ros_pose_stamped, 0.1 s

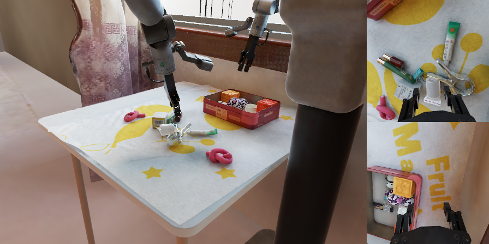R 468 -310 142, 10 26 -96, 20 -95 -24, 56. L 386 135 94, 14 -32 -94, -89 38 -26, 45. Camera -225 623 384, 70 -60 -40, -65 -76 0
right_pose: {position: {x: 0.4678, y: -0.3104, z: 0.1423}, orientation: {x: -0.986, y: -0.092, z: -0.063, w: 0.125}}
right_gripper: {position: 0.0560}
left_pose: {position: {x: 0.3857, y: 0.1346, z: 0.0942}, orientation: {x: 0.529, y: -0.830, z: 0.175, w: 0.028}}
left_gripper: {position: 0.0454}

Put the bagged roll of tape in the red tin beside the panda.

right_pose: {position: {x: 0.4675, y: -0.3102, z: 0.1422}, orientation: {x: -0.986, y: -0.092, z: -0.063, w: 0.125}}
right_gripper: {position: 0.0565}
left_pose: {position: {x: 0.3933, y: 0.1542, z: 0.0895}, orientation: {x: 0.520, y: -0.836, z: 0.177, w: 0.017}}
left_gripper: {position: 0.0447}
